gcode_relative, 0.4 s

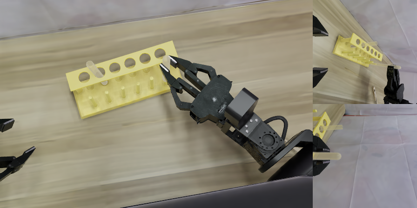R 393 -36 163, 77 64 -5, 64 -77 3, 13. L 304 249 152, 41 -71 -57, -87 -50 0, 57. Camera 161 23 941, 21 -3 -98, -15 -99 0

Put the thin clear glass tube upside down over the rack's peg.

T1 G91 G1 X0.8 Y-0.7 Z-17.6 A0.0 B0.0 C0.0 S0.0
T2 G91 G1 X0.0 Y0.0 Z0.0 A0.0 B0.0 C0.0 S58.1
